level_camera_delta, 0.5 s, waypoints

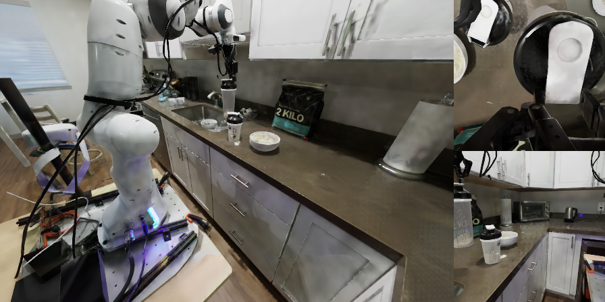R 35 99 996, 16 99 5, -36 2 93, 39. Camera 628, 0 51 86, 100 -1 0

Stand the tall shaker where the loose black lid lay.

R494570499501501499461
